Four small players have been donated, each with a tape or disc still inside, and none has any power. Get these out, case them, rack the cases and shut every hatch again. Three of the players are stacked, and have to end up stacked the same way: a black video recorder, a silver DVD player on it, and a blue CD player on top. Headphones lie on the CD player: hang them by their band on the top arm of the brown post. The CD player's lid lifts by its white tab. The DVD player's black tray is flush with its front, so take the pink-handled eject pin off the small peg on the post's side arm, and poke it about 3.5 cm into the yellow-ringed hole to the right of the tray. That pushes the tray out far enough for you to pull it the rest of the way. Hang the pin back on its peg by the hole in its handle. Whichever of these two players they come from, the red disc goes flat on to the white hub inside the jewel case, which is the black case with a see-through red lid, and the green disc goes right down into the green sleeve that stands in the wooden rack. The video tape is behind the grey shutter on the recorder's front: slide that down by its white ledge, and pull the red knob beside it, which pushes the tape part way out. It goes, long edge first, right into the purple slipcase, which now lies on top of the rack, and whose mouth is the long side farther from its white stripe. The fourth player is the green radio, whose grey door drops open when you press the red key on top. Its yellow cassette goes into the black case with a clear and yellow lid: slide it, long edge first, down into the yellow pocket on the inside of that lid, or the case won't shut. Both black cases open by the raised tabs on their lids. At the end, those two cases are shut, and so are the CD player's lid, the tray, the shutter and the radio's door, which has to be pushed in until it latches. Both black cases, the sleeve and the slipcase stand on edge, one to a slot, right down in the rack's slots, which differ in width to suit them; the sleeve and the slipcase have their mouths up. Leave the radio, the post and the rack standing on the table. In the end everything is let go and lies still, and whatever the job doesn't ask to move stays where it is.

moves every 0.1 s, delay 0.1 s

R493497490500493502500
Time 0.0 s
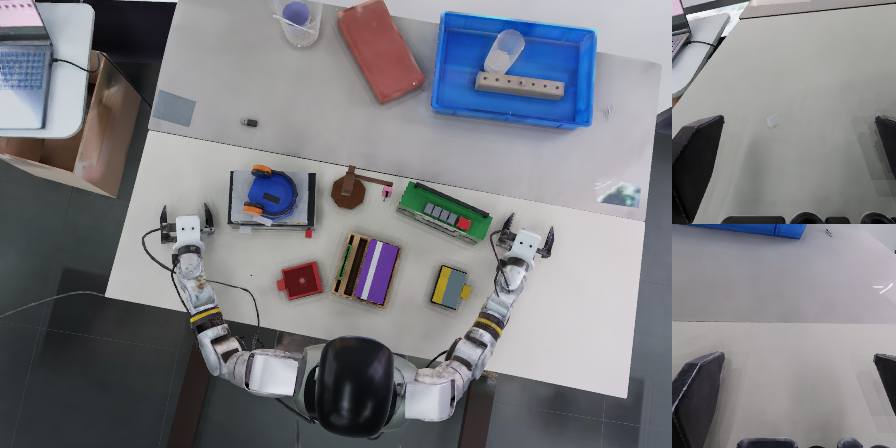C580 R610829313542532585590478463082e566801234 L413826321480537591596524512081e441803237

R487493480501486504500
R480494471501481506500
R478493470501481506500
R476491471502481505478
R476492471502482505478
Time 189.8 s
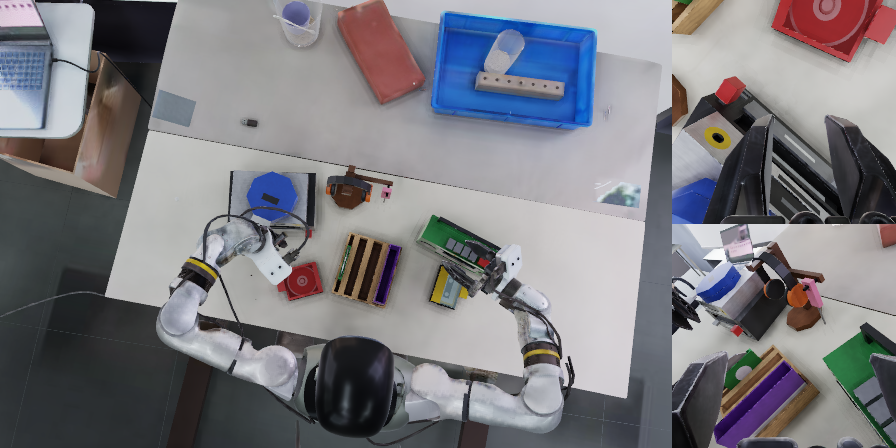C580 R555788289427530561567548557078e583750221 L470807292527596501418523447026e432753258

L517500510513520512500e509504516
L517500510514520512500e509505515
L518500512514520511500
L518499513515520511500
L515501513514518510500
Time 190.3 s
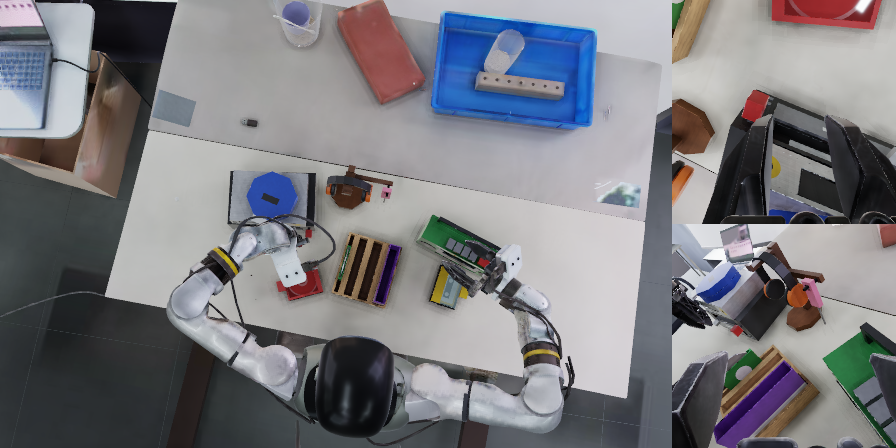C580 R555788289427530561567548557078e583750221 L476810294512599509405514473026e436754264

L514500512513516509500
L512499511511513508500
L511498509510511506500
L509499508509510505500
L508499507508509505500
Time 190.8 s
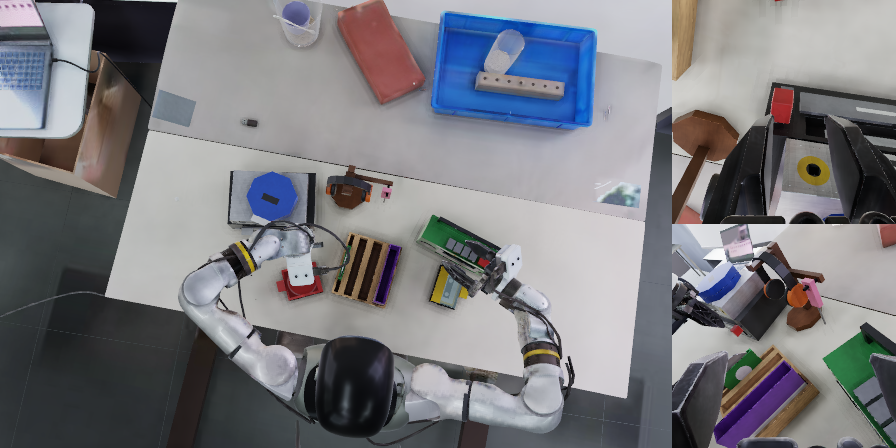C580 R555788289427530561567548557078e583750221 L480813298503598521400505492026e440755269

L509499507507509505500
L509499507507509505500
L507497506506507503500
L504495505505504502500
L503494503503503500500
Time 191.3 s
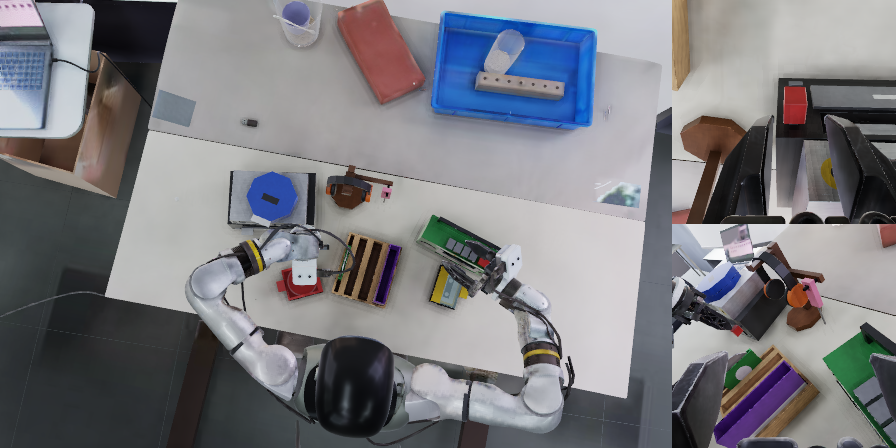C580 R555788289427530561567548557078e583750221 L481814299500597525400500499026e442756271

L504494502503503500500
L504494502502503500500
L504494502502503500500
L504496501
L503497501
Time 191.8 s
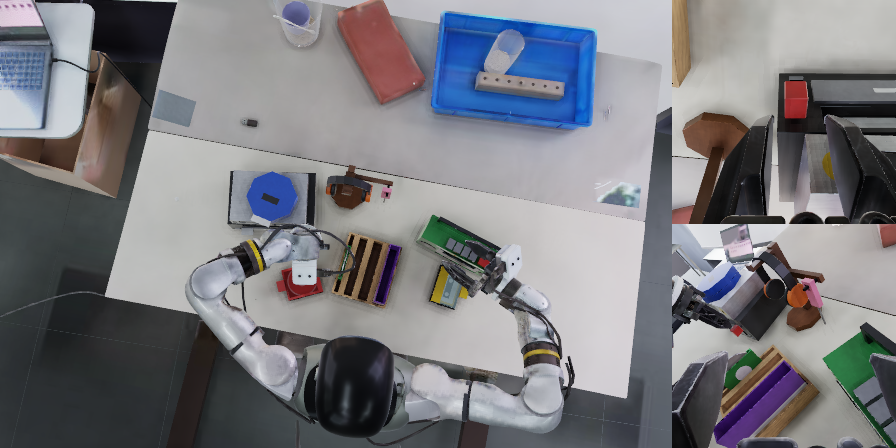C580 R555788289427530561567548557078e583750221 L482813300500597526400500501026e442756271

L502498501
L501498501
hold
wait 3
L501509502
L501518503
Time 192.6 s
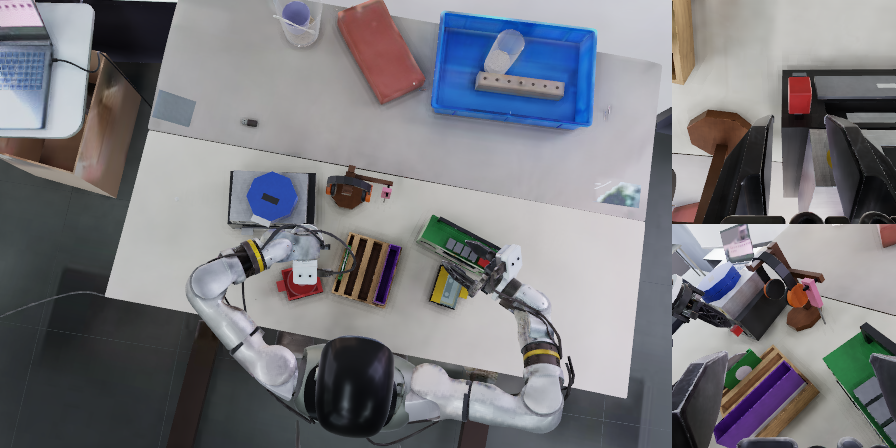C580 R555788289427530561567548557078e583750221 L482813300501596527400500503026e443756271

L500522504
L497521506
L497513504
L496507502
L497504500500498501495
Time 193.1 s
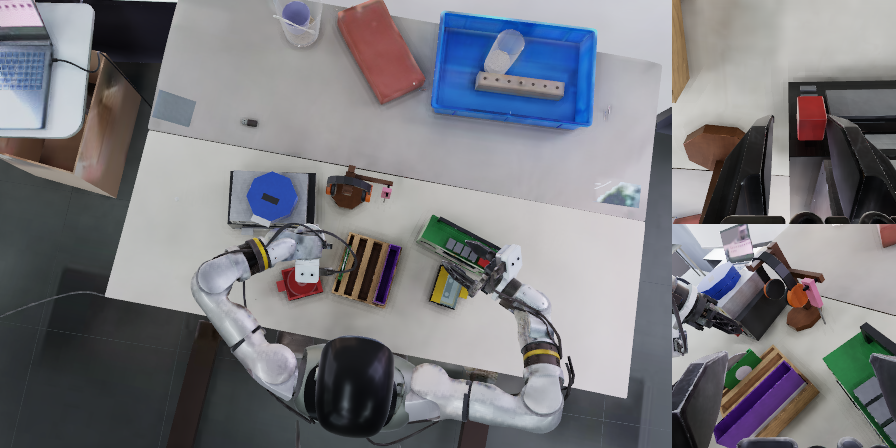C580 R555788289427530561567548557078e583750221 L483819301501596527400500503026e444759273

L497504500500498501495
L497504500500499500490
L497504499499499500490
L498502499499500500491
L500502498499500500493
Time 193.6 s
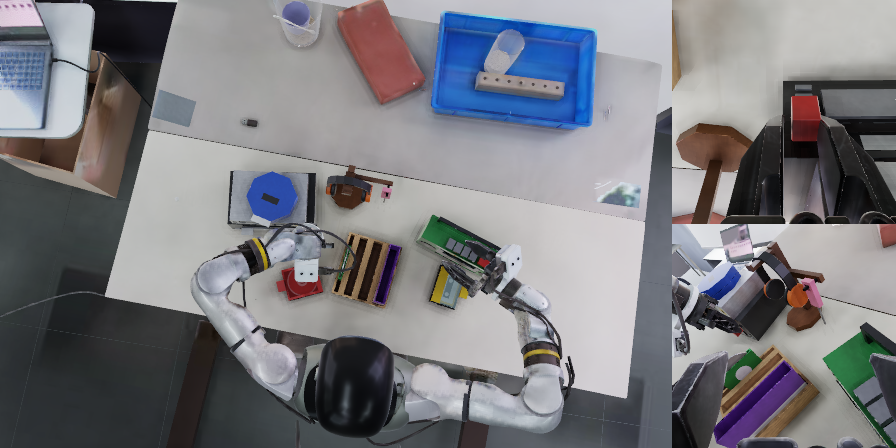C580 R555788289427530561567548557078e583750221 L482820302500596528400500502014e444759272

L500502499500500500493
L500501499500500500495
L500501499500500500495
L500501499500500500505
hold
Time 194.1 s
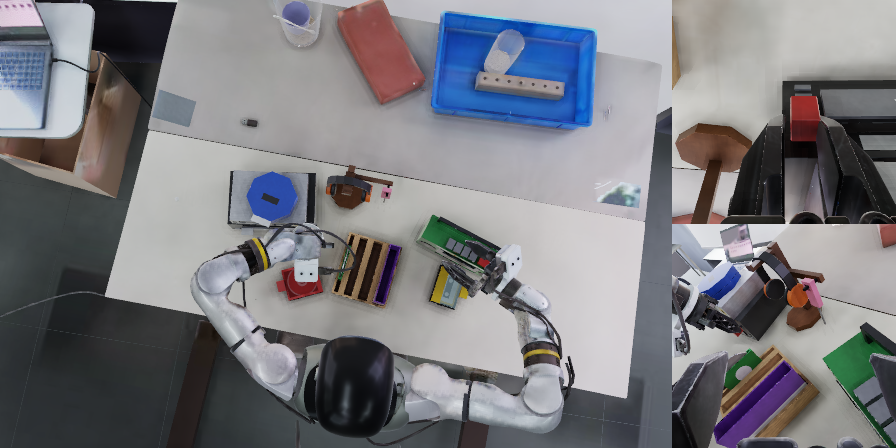C580 R555788289427530561567548557078e583750221 L482820302500596528400500502014e444759272

L500501495
L499501491
L499501487
L499502486
L499502487
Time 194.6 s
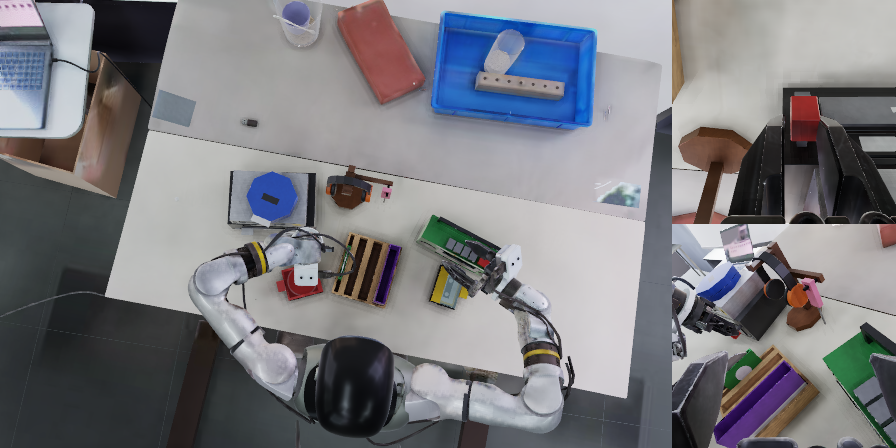C580 R555788289427530561567548557078e583750221 L482820299501596529400500501014e443759272

L500501491
L500501491
L499502490
L499502488
L499502488
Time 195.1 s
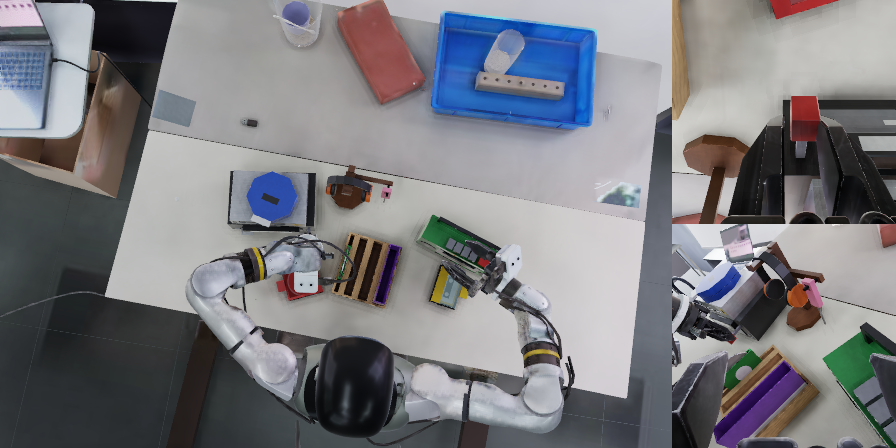C580 R555788289427530561567548557078e583750221 L482820296500596529400500501014e442759271

L499502491
L500502494
L500502496
L499502496
L499502496
L500501496
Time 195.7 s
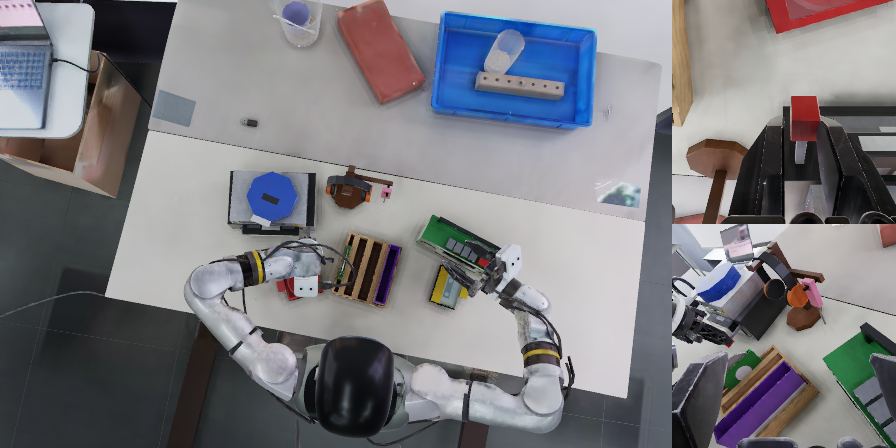C580 R555788289427530561567548557078e583750221 L482820294500596529400500501014e441759270

L500501497
L499502497
L500501497
L500502497498500500514
L500502496498501500514
L500501499499500500509
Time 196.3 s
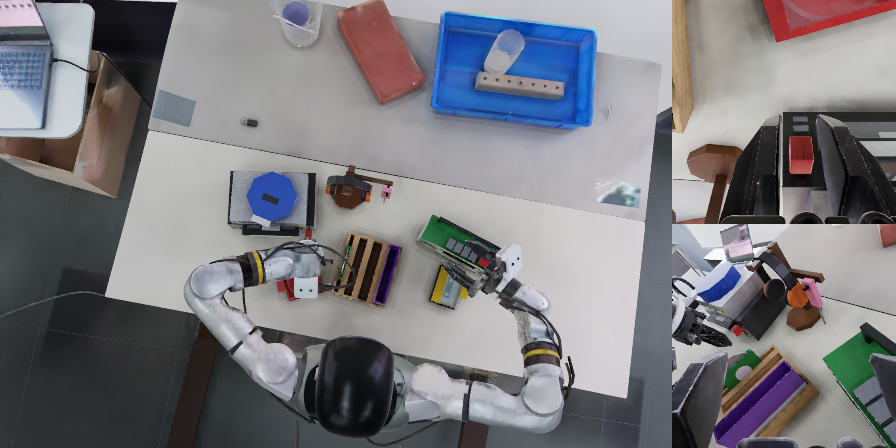C580 R555788289427530561567548557078e583750221 L482821293500596527400500502026e441759270

L500498502
L500487499
L499476496
L500474498503497494500
L502480500504495487500
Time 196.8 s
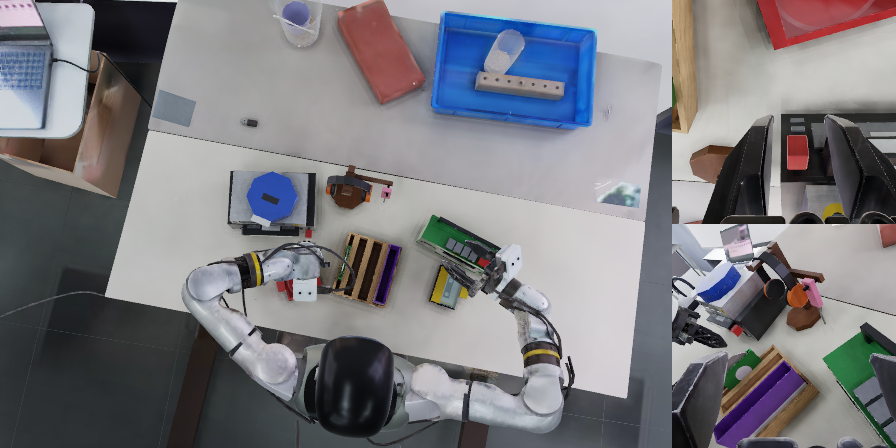C580 R555788289427530561567548557078e583750221 L481816291501597526400501501027e439758268

L503488503505492482500
L503493505506490480500
L503495507507490480500
L502495509509489480500
L501495510509489480500
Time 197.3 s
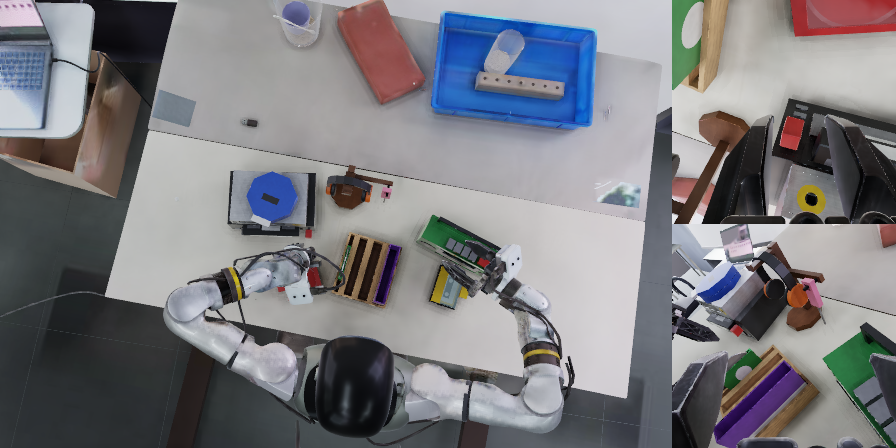C580 R555788289427530561567548557078e583750221 L481815291523592533405529486027e432756259

L499495511509488480500
L499496510510489481500
L497497509510488481500
L497498507510488482500
L494498508510487482500
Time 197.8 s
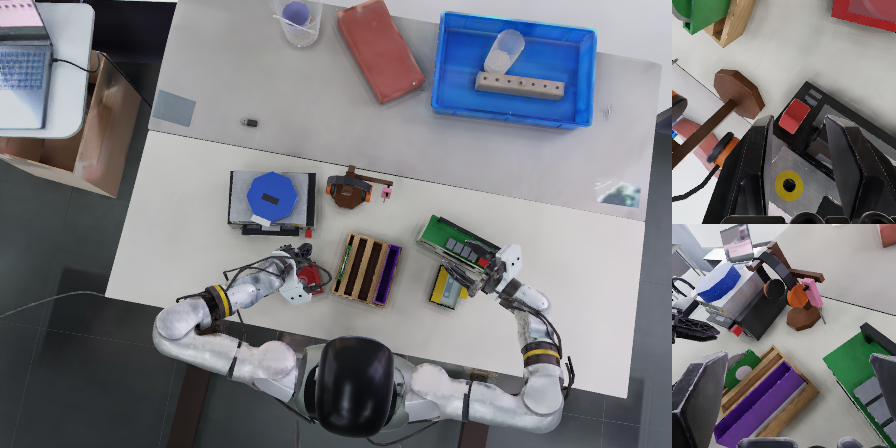C580 R555788289427530561567548557078e583750221 L481815293540577549421557475027e428756251

L493498506511487483500
L490497505511486484500
L487497504512485485500
L485497504512485485500
L482498503512484486500
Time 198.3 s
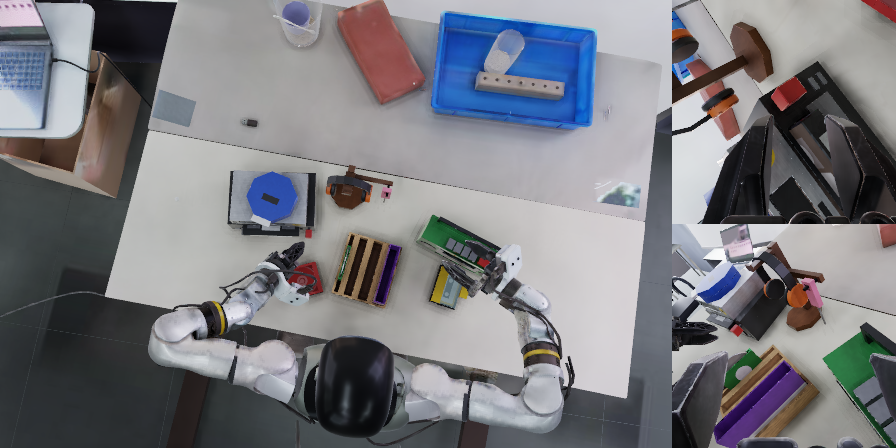C580 R555788289427530561567548557078e583750221 L477815294545558568445578470027e426758247

L481498503512484487500
L480500502512483488500
L479500502512483488500
L477501501512483489500
L476501502512482490500
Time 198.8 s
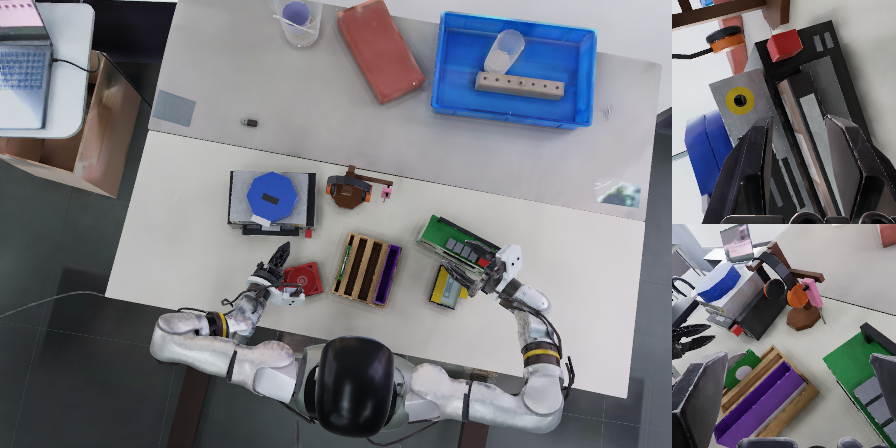C580 R555788289427530561567548557078e583750221 L470816294537537585470591473027e426765248

L478501502513482491500
L479501503512483492500
L485500503509488495500
L486498504508489496500
L489499502508490496500
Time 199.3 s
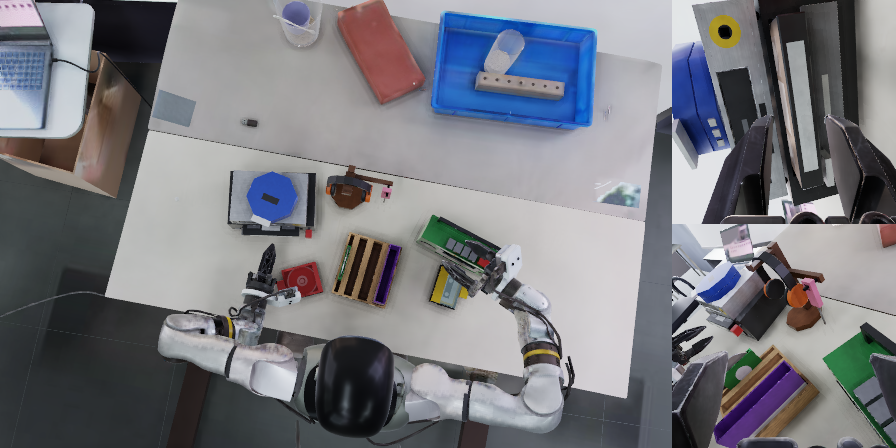C580 R555788289427530561567548557078e583750221 L464818295520520596487598482027e427774248

L489502501508489495500
L492500502506493497500
L492500502506492497500
L492501502507490496500
L491504501507488495500
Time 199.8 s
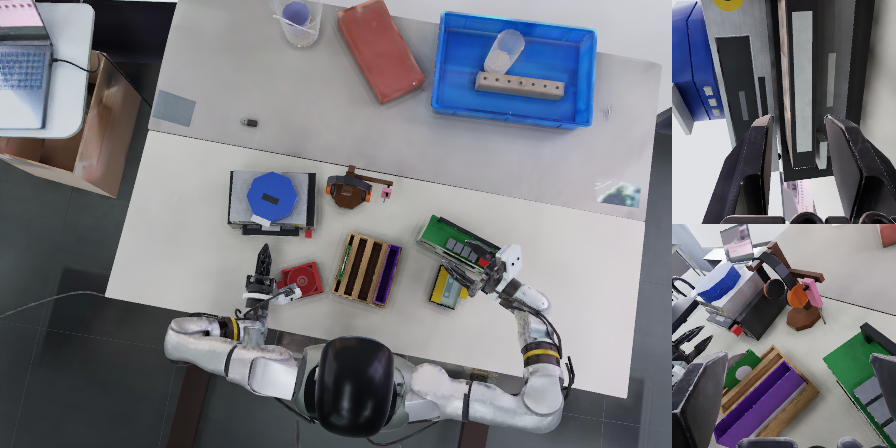C580 R555788289427530561567548557078e583750221 L461819295508511599499599489027e428781246

L492501502505493498500
L495498501503497500500e500505493
L498498500e499501494
L500497500
L501496502
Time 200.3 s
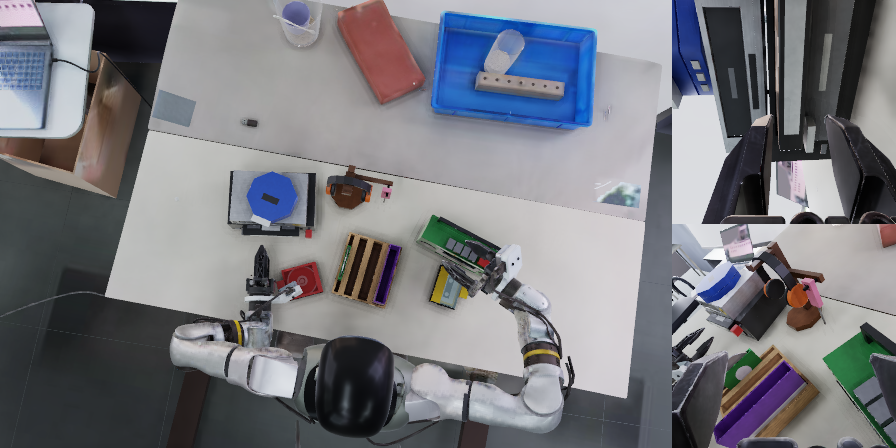C580 R555788289427530561567548557078e583750221 L459820296500507600502600493027e429785243

L501498500
hold
hold
hold
hold
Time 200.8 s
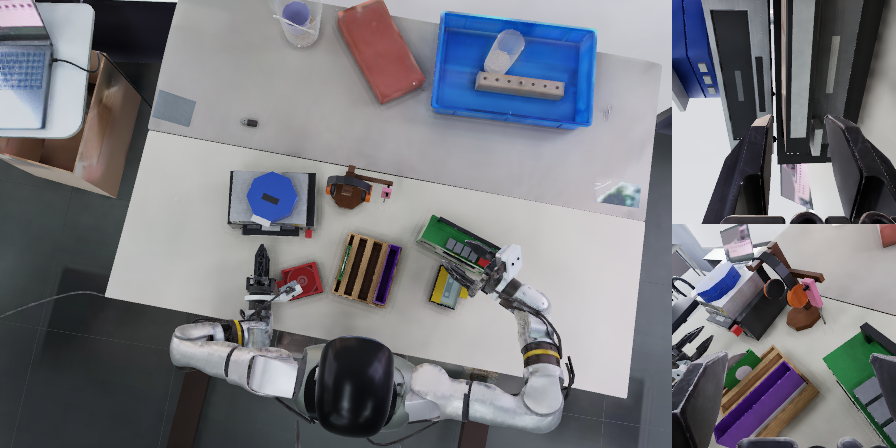C580 R555788289427530561567548557078e583750221 L459819296501506600501600494027e429785244

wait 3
L500500507
L500500513500501501500
L499500516
L499501512
L499501510
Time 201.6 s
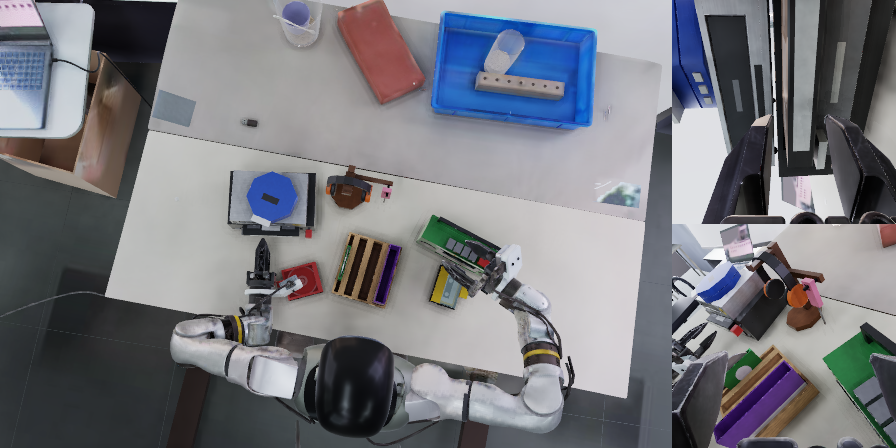C580 R555788289427530561567548557078e583750221 L459819300502506600500600494027e429785245

L499500509
L500500510
L500499509
L500499510
L500499510
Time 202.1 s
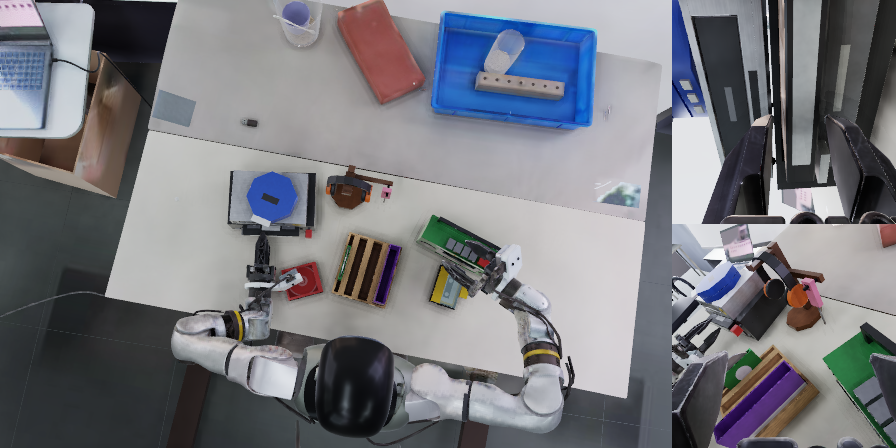C580 R555788289427530561567548557078e583750221 L459820303502507600499600493027e430784247

L499499508
L500499505
L500499503
L500498503
L499498503501500500492
L499498503501500500492
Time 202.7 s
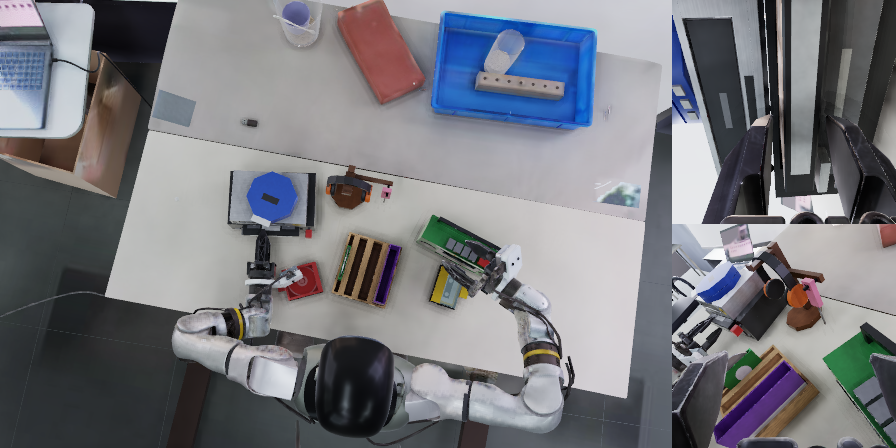C580 R555788289427530561567548557078e583750221 L459820304502507600500600493024e430784248

L499498503501500500485
L499500501501500500487
L499500501500500500489
L500500501500500500492
L500500500500499500492
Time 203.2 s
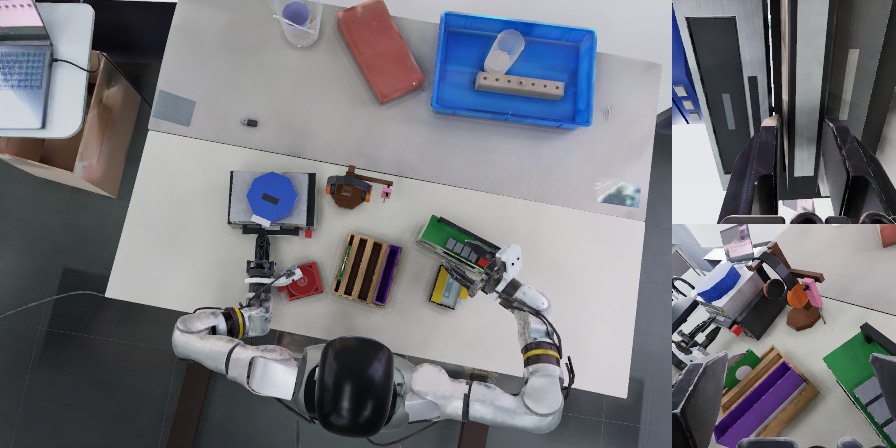C580 R555788289427530561567548557078e583750221 L459820305502506600500600494019e430784248

hold
hold
hold
hold
L500500493
L500500487
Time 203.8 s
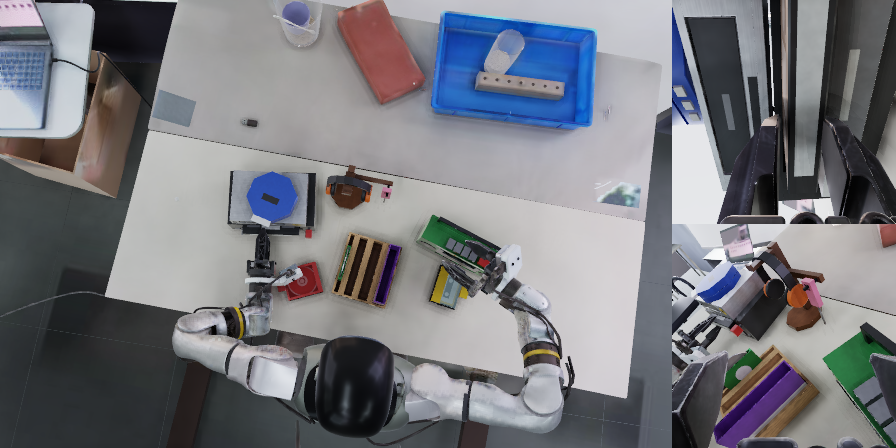C580 R555788289427530561567548557078e583750221 L459820304502506600500600494019e430785247

L500500481
L500500478
L499500475
L499500474
L500500476
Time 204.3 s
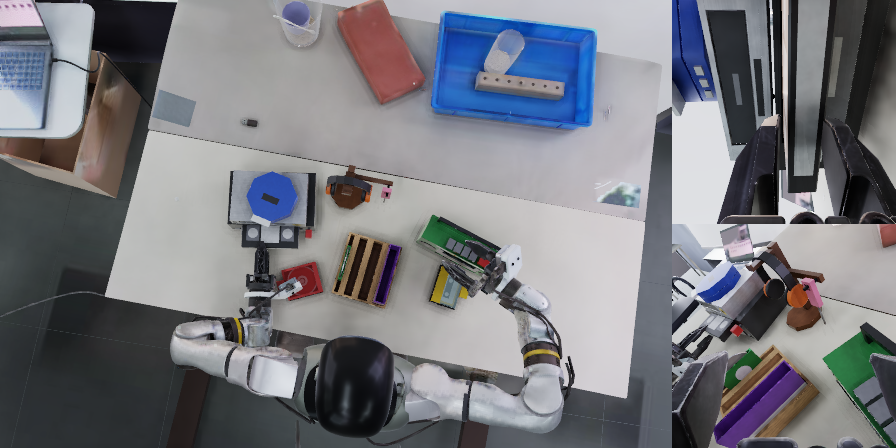C580 R555788289427530561567548557078e583750221 L459819294501505600501600495019e429785243

L501500479
L501500486
L501499493e498500491
L506491488501510499490e493488492
L511485480501517498490
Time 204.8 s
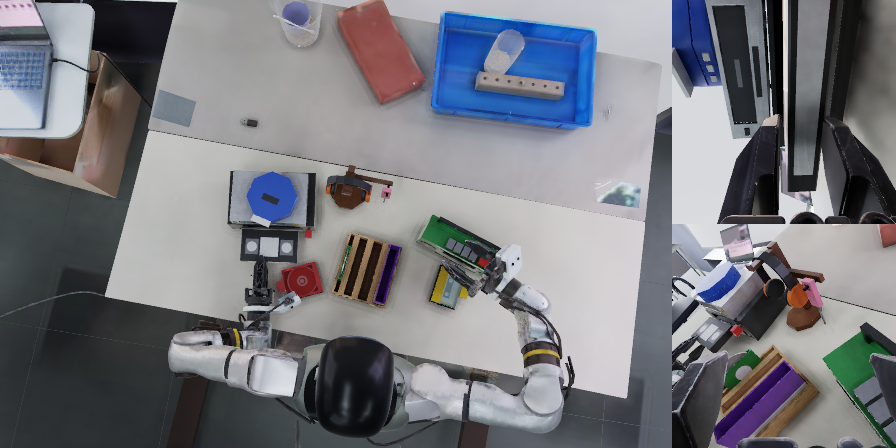C580 R555788289427530561567548557078e583750221 L458820289503507600499600493018e427783240

L519479477501523496490
L524481475499524495490
L524480478498524497490
L527481481497524497490
L530481486496524498490
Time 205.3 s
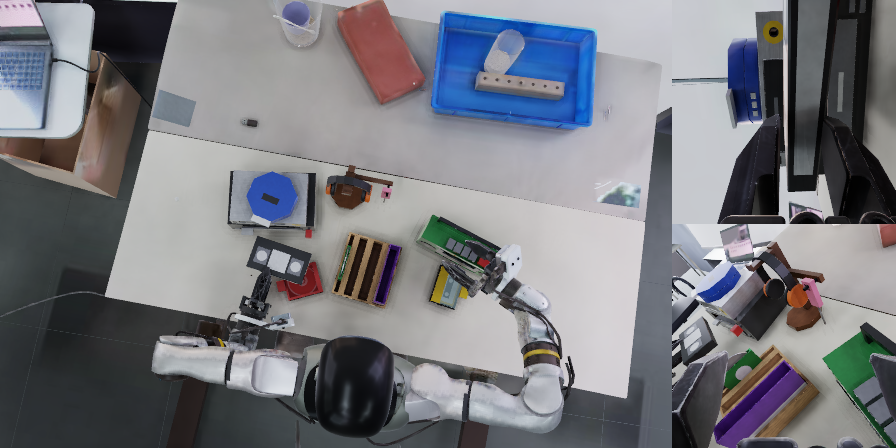C580 R555788289427530561567548557078e583750221 L465811282535507593497600494018e424770239

L532483489495524500490
L532485494495524502490
L535487496495523503490
L535490499495522505490
L535490501495522507490
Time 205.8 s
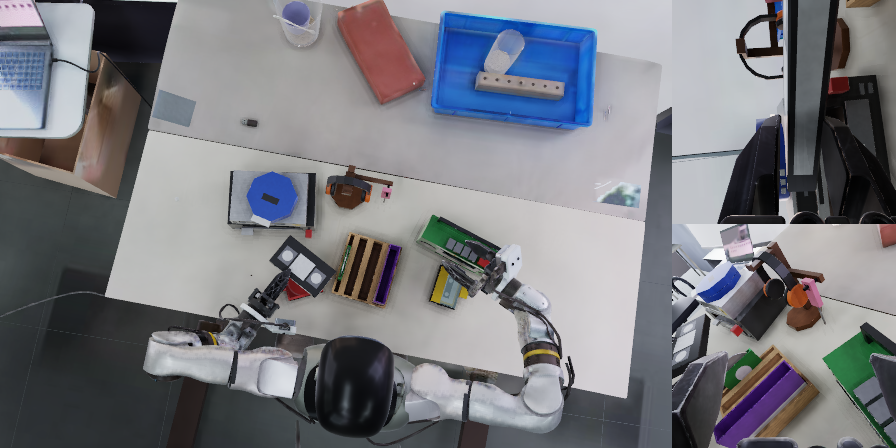C580 R555788289427530561567548557078e583750221 L478805281563516576488599490018e425758241

L535492503494521509490
L535492503494521510490
L533493503494519511490
L531494503494518512490
L528495503494517514490
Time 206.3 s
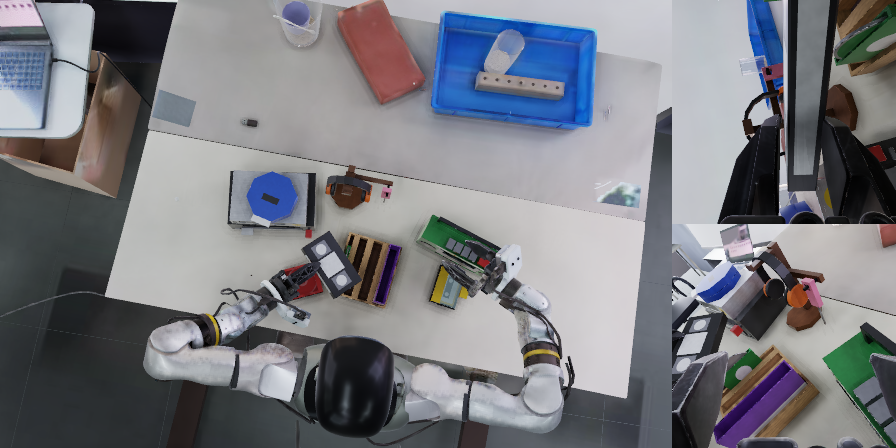C580 R555788289427530561567548557078e583750221 L492801283579533552468594489018e426755243

L527495503494516515490
L524495503495515516490
L522495503495515516490
L520494504495514516490
L518493504496513516490
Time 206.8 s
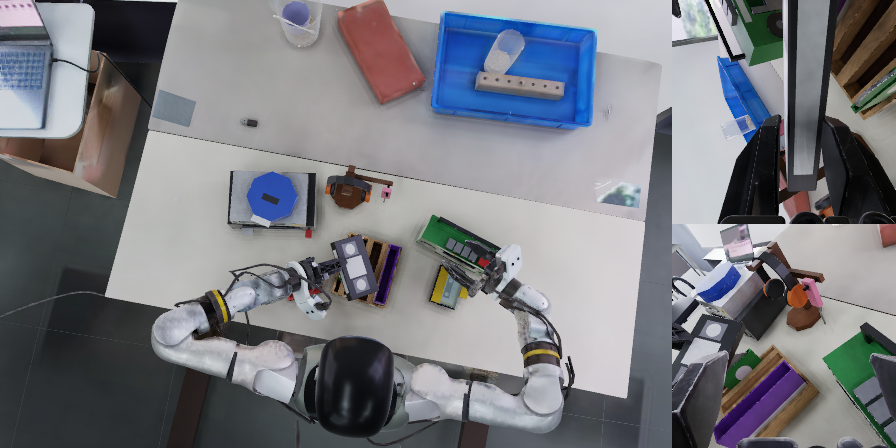C580 R555788289427530561567548557078e583750221 L505799284578557526442581494018e429760254

L517493504496513517490
L516493505496512517490
L515493506496511517490
L514494504495511518490
L515496503495511518490e536499532
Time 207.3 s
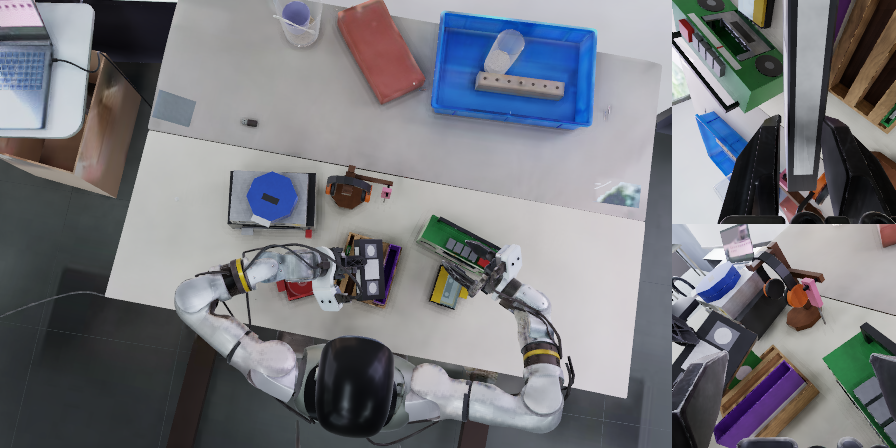C580 R555788289427530561567548557078e583750221 L513797283563578507422563506018e441763269

L515495504495510518490e538496528
L514495504496510518490
L514494503498510518490
L514498501498509517490
L513499501498507515490
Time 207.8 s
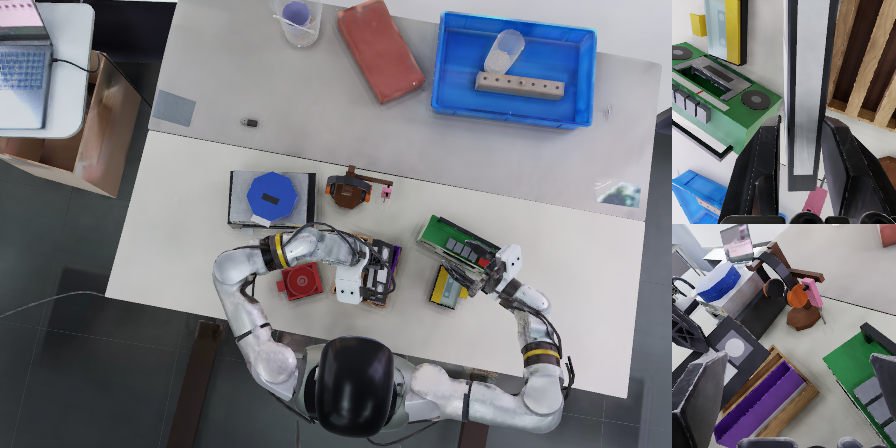C580 R555788289427530561567548557078e583750221 L519797283538592494410539518018e457760279

L510498503499505512490
L509497502500505509490e524483502
L507497503500504508490e521482500
L508498501500504507490
L508500500499503507490
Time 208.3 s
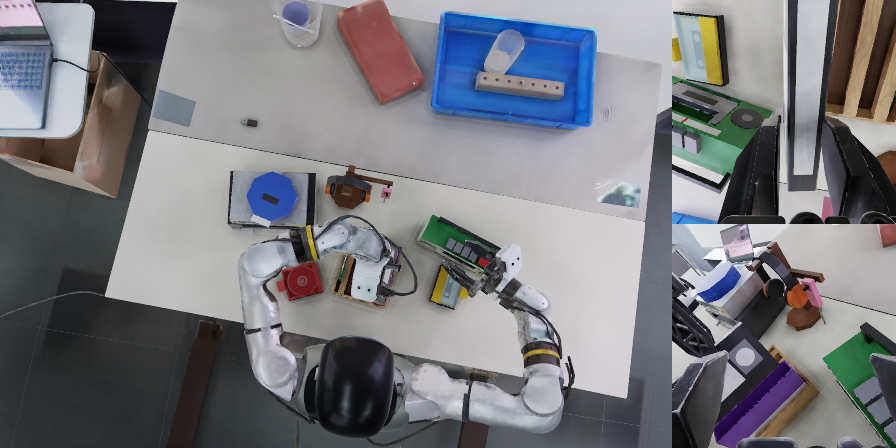C580 R555788289427530561567548557078e583750221 L522798283523597491406525525018e467756281

L507498501500503506490
L506496502501501503490e512488498
L504494503e506488498
L503493502
L503494501
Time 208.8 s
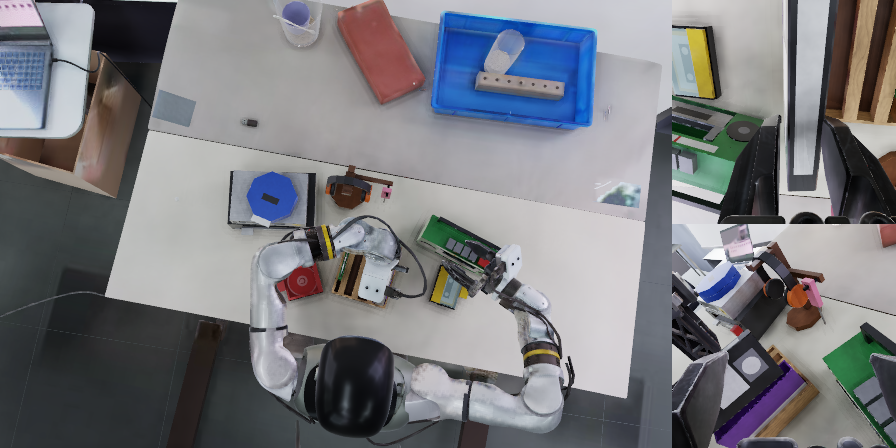C580 R555788289427530561567548557078e583750221 L523800283516598490406518528018e472754280

L504493502
L504493502
L503494502
L502496500
L502497500
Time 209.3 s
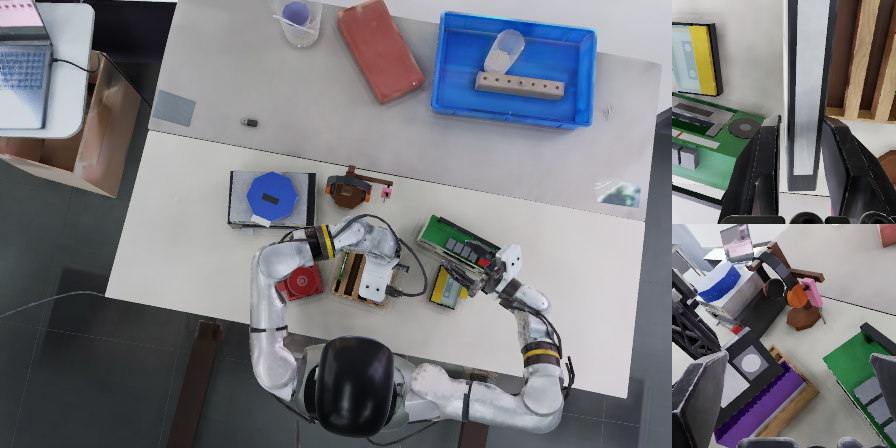C580 R555788289427530561567548557078e583750221 L523798283517598491406519527018e472753280

L501498500
hold
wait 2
L500503500
L500506500
L500508501
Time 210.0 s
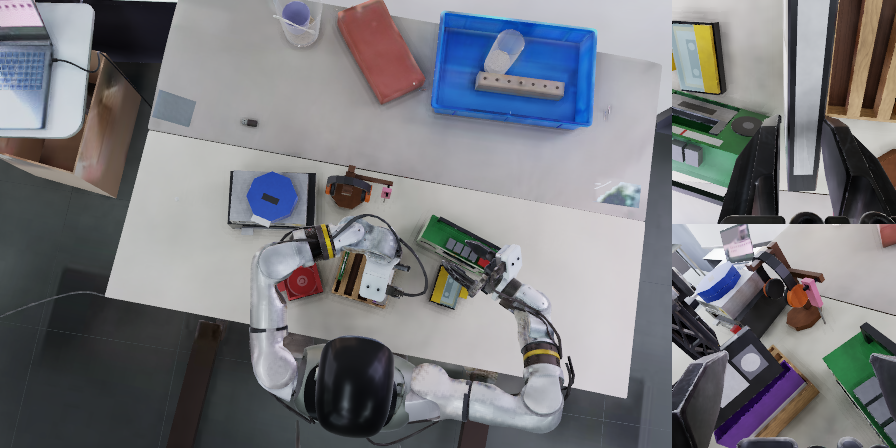C580 R555788289427530561567548557078e583750221 L524798283519598491406520527018e473753280

L498511501501501501490
L498509500e500496499
L498507500e500495499
L496505501
L496504503
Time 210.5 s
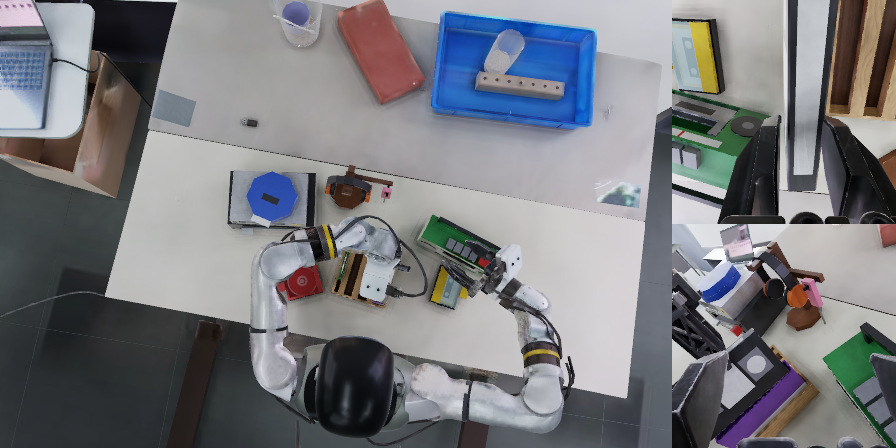C580 R555788289427530561567548557078e583750221 L524800283518598492406520529018e473752280

L496502505
L496502507
L496503505
L496504502
L499506499500499503490
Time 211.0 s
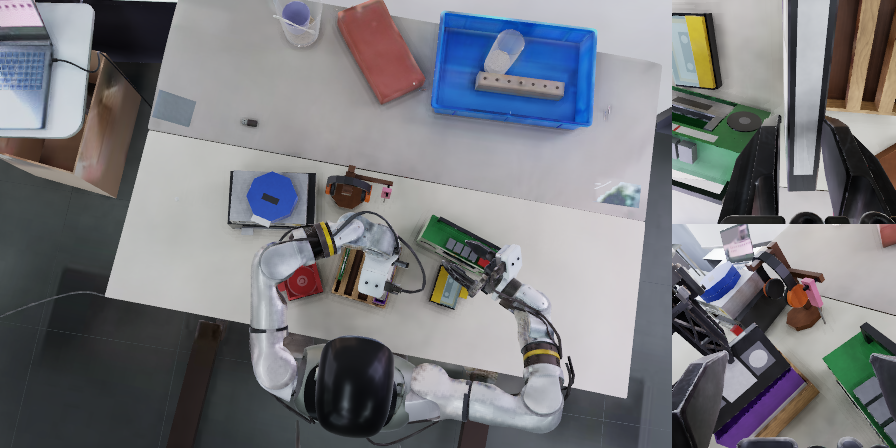C580 R555788289427530561567548557078e583750221 L524800285519598492406520529018e474752280

L501508499501499506490
L502509499502499508490e514494497
L502510500502499508490e516493496
L500511499503498509490
L499512498503497508490
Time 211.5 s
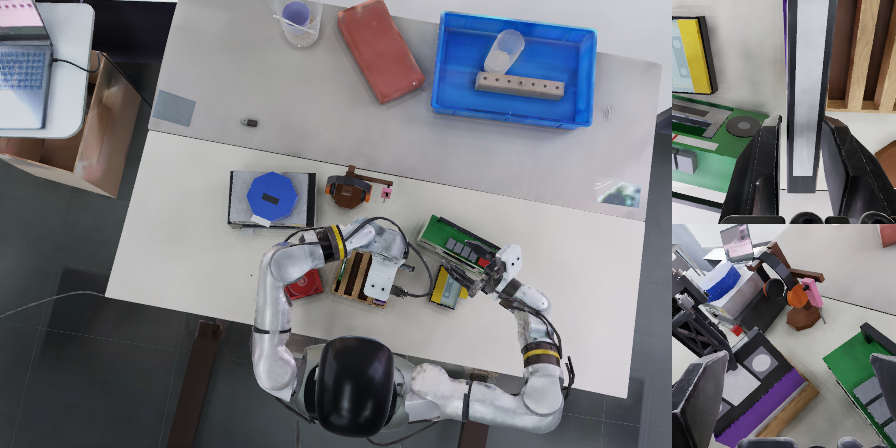C580 R555788289427530561567548557078e583750221 L526800284511599496406511531018e478750279

L500500500500500500490
L500500500500500500490
hold
L501502499
hold
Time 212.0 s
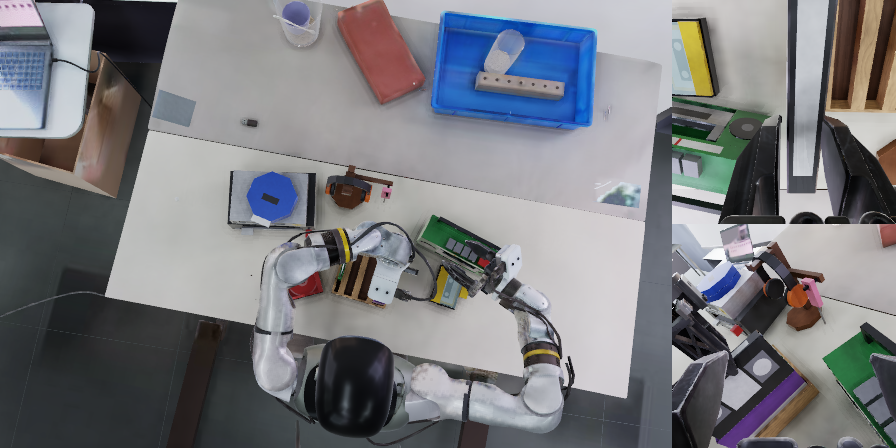C580 R555788289427530561567548557078e583750221 L527800283510599497406511532018e479749279

hold
L499498501
L499494501
L499491501
L500490501
L499494501
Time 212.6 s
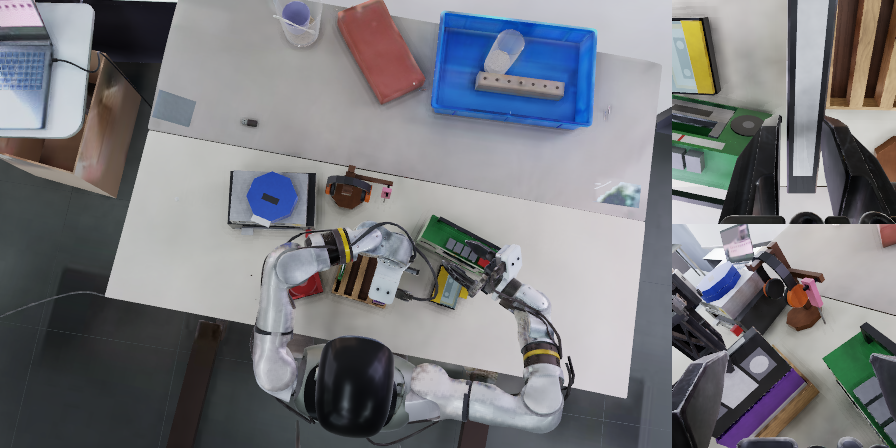C580 R555788289427530561567548557078e583750221 L527798283510599497405510531018e479748278

L499497501e501494498
Le501495498
L498501502
L497503502
L498502502
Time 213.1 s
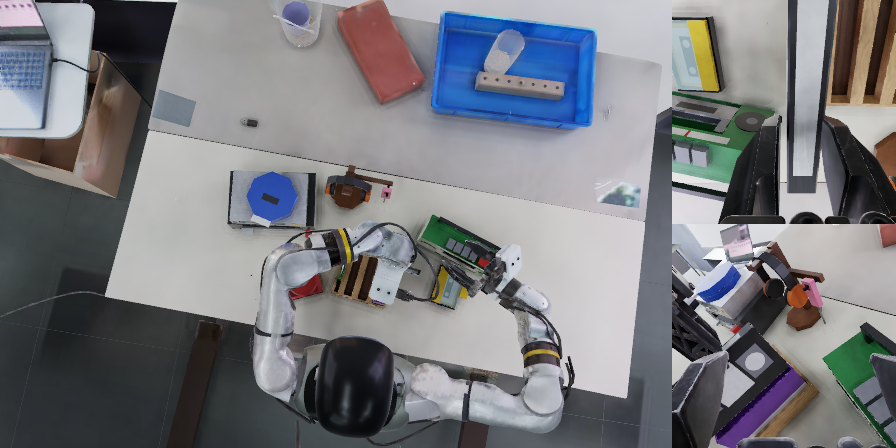C580 R555788289427530561567548557078e583750221 L527797283510599497406511531018e480746278

L498502502
L499502501
hold
hold
hold
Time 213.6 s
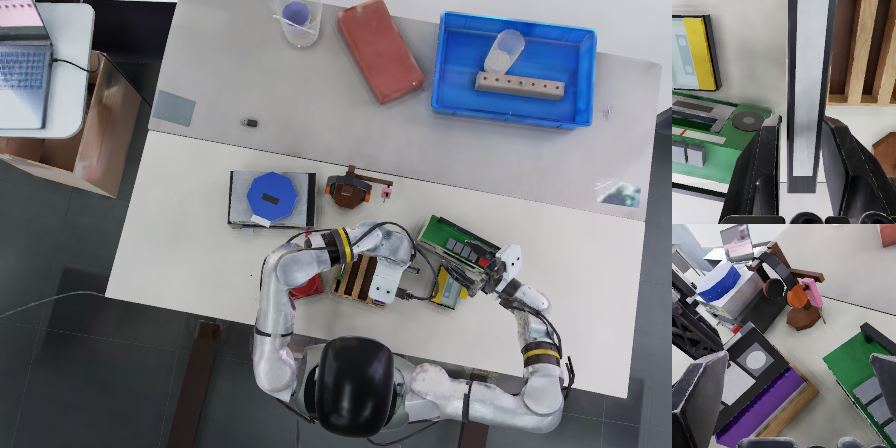C580 R555788289427530561567548557078e583750221 L526797284510599497405510531018e479747278

L497500500497499498490
L494500499495499497490
L492500498493499495490
L494499495493500495490
L496499496494500496490
L500498495497501497490
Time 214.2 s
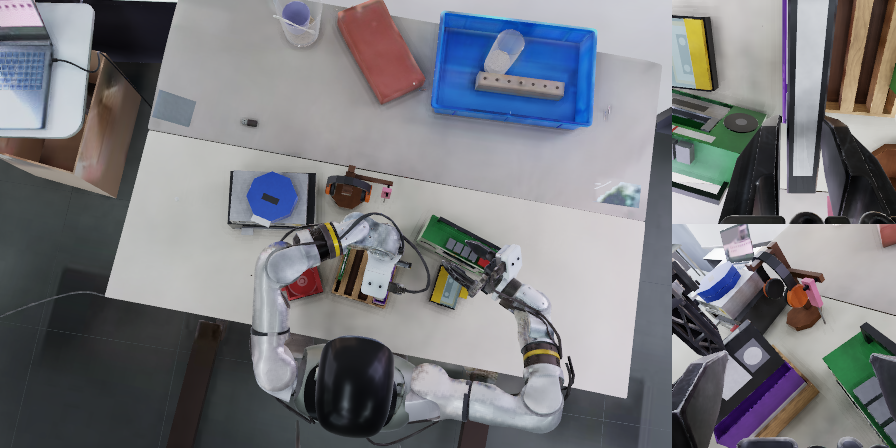C580 R555788289427530561567548557078e583750221 L523798284515598489405518526018e475748279

L501498496
L502498497
L502498498
L502498498
L502498498
L502499498
